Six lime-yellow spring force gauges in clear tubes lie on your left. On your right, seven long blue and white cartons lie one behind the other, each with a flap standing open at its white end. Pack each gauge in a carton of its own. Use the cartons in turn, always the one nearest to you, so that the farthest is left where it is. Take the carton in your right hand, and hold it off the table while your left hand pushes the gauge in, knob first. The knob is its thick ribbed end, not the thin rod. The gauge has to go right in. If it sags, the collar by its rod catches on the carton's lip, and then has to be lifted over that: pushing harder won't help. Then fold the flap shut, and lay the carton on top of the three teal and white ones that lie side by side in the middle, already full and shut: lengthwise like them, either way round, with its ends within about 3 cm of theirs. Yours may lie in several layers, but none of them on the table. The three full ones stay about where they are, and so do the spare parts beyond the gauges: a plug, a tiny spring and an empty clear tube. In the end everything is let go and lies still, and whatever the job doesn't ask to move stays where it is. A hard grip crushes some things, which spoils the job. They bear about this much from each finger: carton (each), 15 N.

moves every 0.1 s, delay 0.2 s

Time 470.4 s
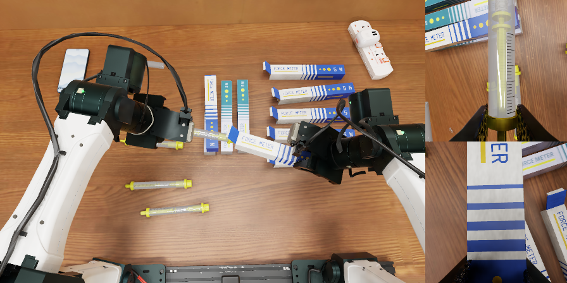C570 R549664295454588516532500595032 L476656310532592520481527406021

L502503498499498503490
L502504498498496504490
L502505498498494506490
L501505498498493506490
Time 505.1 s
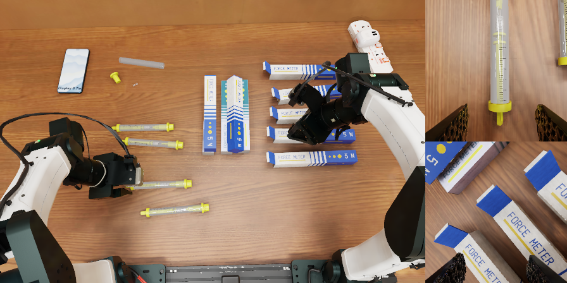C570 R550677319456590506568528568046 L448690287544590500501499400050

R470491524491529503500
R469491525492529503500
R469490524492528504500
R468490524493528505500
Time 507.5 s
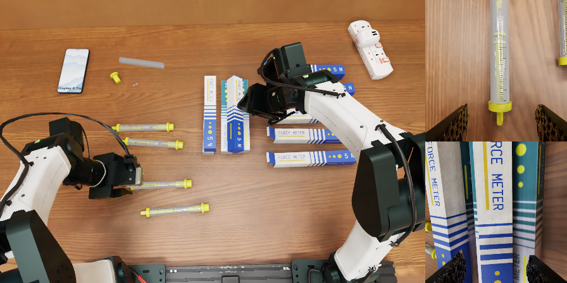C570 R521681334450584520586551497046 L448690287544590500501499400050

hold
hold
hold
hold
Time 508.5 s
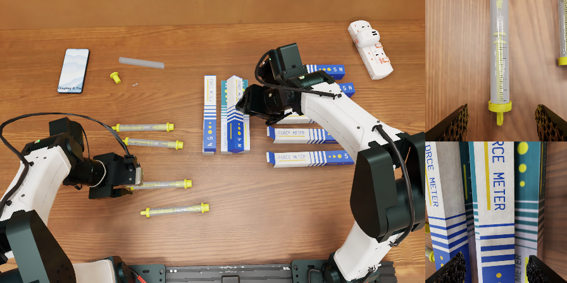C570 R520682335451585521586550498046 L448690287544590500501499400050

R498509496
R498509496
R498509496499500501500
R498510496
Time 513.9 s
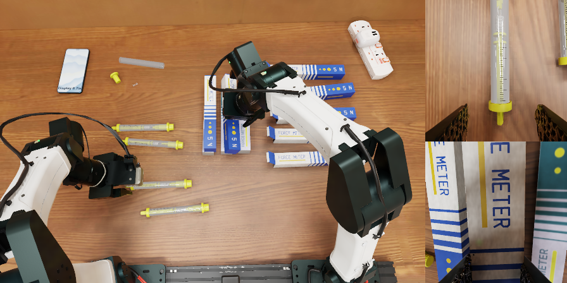C570 R510682331479597516598521501032 L448690287544590500501499400050

R496499518506504485500
R497502517507503492500
R499502514506503496500
R498502512505502498500
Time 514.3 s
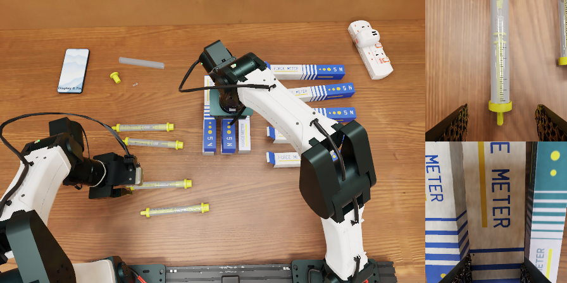C570 R509684332498599515600502500032 L448690287544590500501499400050

R496501511504502499500
R495503510504501500500
R495505509504501500500
R495503508504501500500
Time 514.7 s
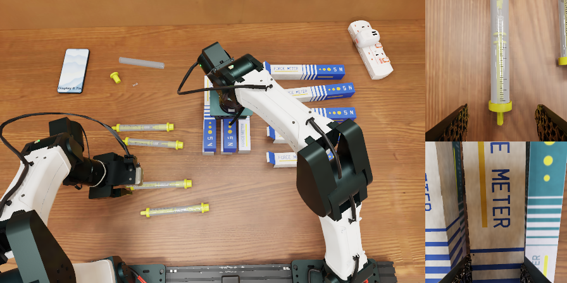C570 R510685333500599516600500499032 L448690287544590500501499400050

R496503505
R497503504
R497503504
R497503504
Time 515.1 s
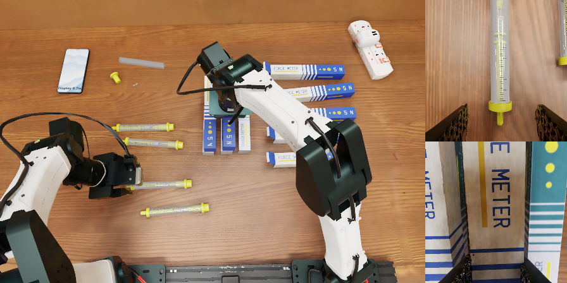C570 R509685334500598519600500498032 L448690287544590500501499400050

R497503504
R497502503
R498501503
R498499503
R499498502
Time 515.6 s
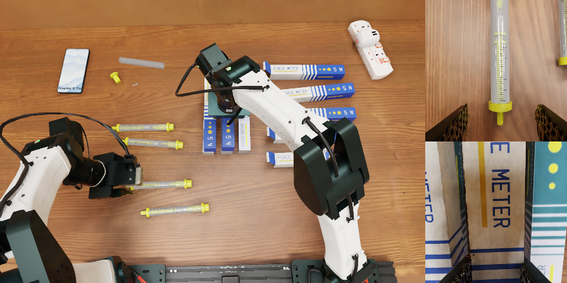C570 R509686335501598519600500498032 L448690287544590500501499400050

R499498502
R499498502
R499498502
R499498501
R499498501
R499498501
R499498501
R499498501
R499498501
R499498501
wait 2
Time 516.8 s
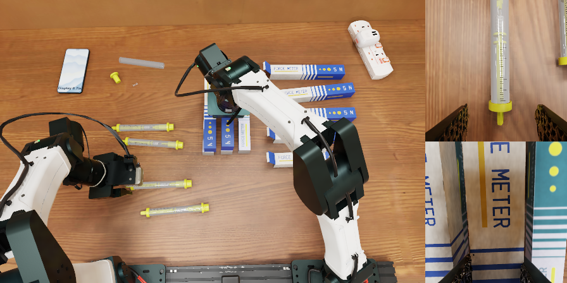C570 R509686335501598520600500498032 L448690287544590500501499400050

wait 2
R500503499
R501506499
R501508499
R502511498
R503513496
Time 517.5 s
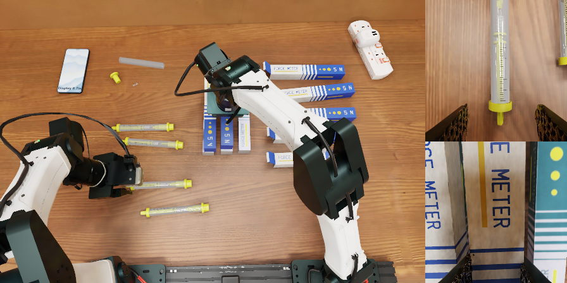C570 R508686336499598522600501498032 L448690287544590500501499400050

R504515494497500499500
R505515493496500498500
R506514492496500498500
R506513492496500498500
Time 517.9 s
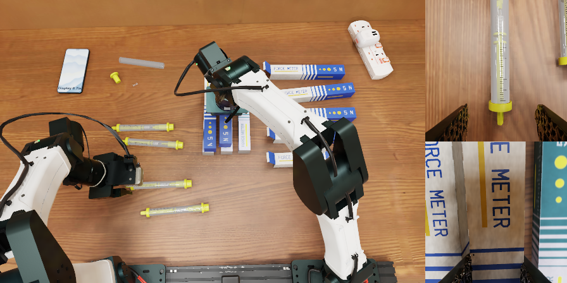C570 R507686337499597523600502498032 L448690287544590500501499400050

R506512492496500498500
R506511492497500498500
R506511492497500498500
R505509494497500499500
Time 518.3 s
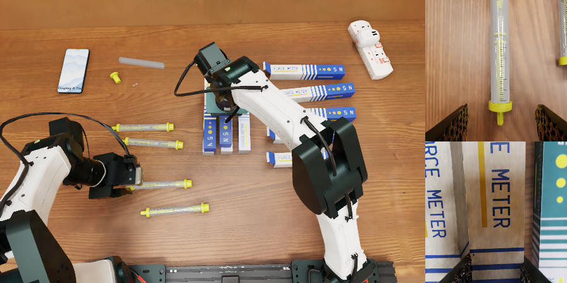C570 R508688336500598521600501498032 L448690287544590500501499400050

R502504497
R501503498
R501502499
R501501499
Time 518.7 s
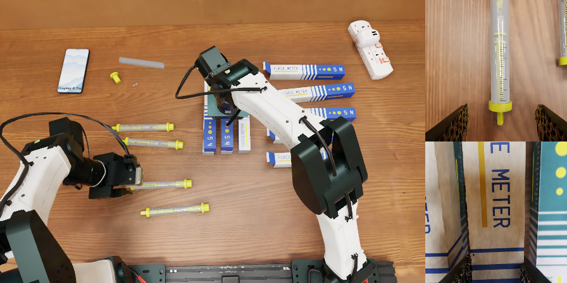C570 R508689335500598520600500498032 L448690287544590500501499400050

hold
hold
R501501499500500500514 L500494500
R501501500500500500505 L500489500
R499490502502500502500 L500482500
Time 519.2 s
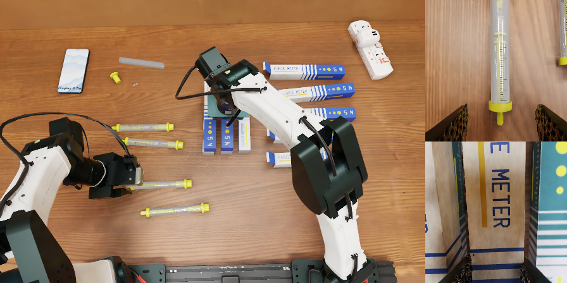C570 R509690335501598520600500498037 L448690287544590500501500400050

R497479505504500503500 L500478499
R496465506507500505500 L500482500
R495452508510500507500 L500489501
R495442508512500508500 L500494499
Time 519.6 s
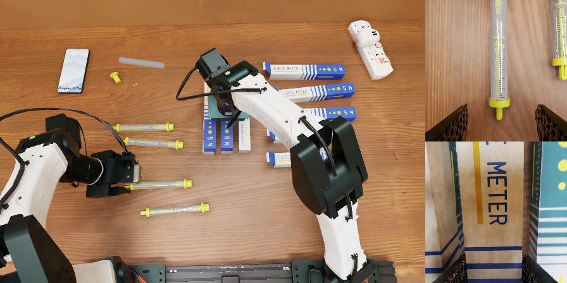C570 R509690334500598519600500498038 L447685287544590500501499400050

R496437508514500508500 L501495498
R500447505511496506500 L501495499
R505460501508492504500 L500495499
R515471495507484502500 L500496500
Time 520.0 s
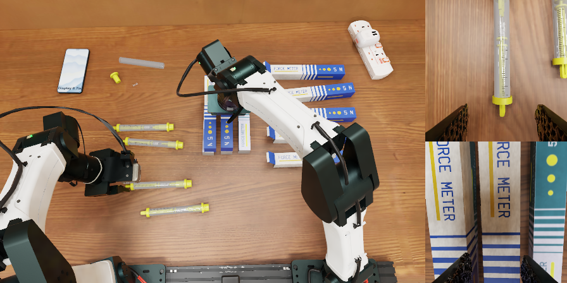C570 R508677336494596528600506500038 L447684287544590500501499400050

R524476491507478501500 L500498500
R534476488507474501500
R536476486508472501500
R537478484508470501522
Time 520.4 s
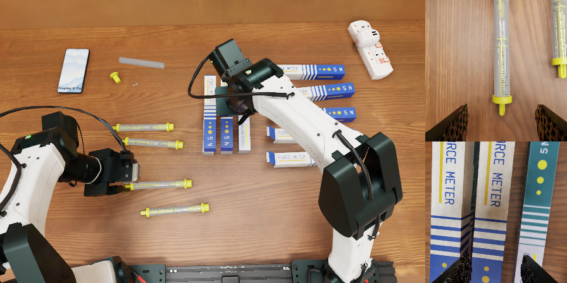C570 R515676333489595528599507515038 L447684287544590500501500400050

R536481483508469501522
R535483482508468501511
R534483482508467502500
R533483482509466502500
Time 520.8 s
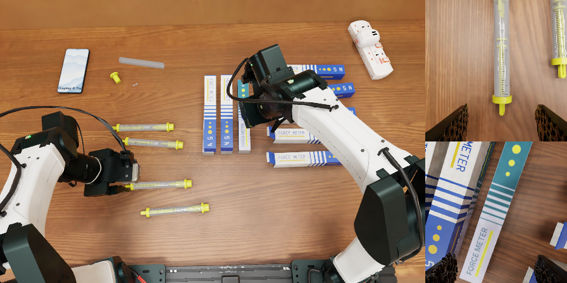C570 R530675327482594527592506539059 L447684287544590500501500400050

R532484483509466503500
R519484488508474503500
R519485487508474503500
R523487484508473503500
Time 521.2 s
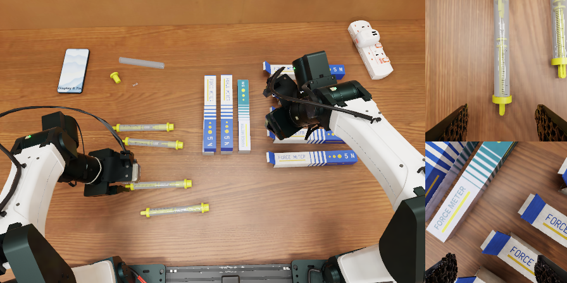C570 R543674322474593525578506562059 L447684287544590500501500400050

R532487480508470503500
R534486481509468504500
R519486488509474503500
R518486489510474504500
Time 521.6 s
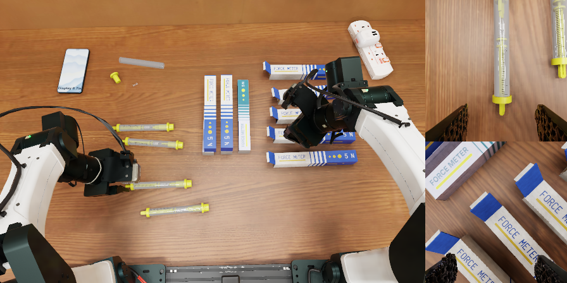C570 R554674317466593518562508578059 L447684287544590500501500400050

R522486486509472504500
R519486491509478504500
R521486495511476503500
R525487493510474504500
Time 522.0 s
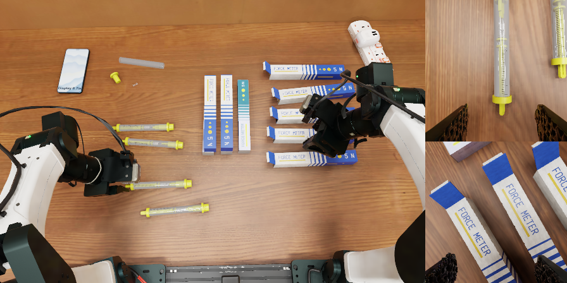C570 R563674311460591512544508589059 L447684287544590500501500400050

R521488498510479503500
R522494500511477503500
R523496497510474504500
R519496500508480503500
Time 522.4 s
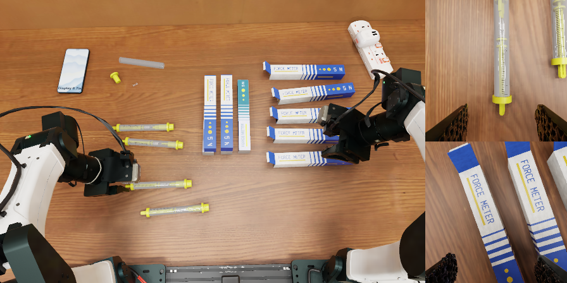C570 R570674307456589505526507596059 L447684287544590500501500400050

R515504504509481502500 L500502500
R510508504509483502500 L500504500
R510510502507485502500 L500505499
R507510503506490501500 L500509499
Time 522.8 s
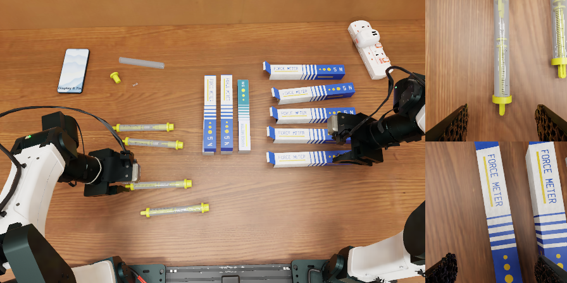C570 R576677305452588499506504600059 L447684287544590500501500400050

R504510504505493501500 L501512499
R502510502503496501500 L501514497
R501510499 L502515494497500499500
R501509499 L502516493496500499500
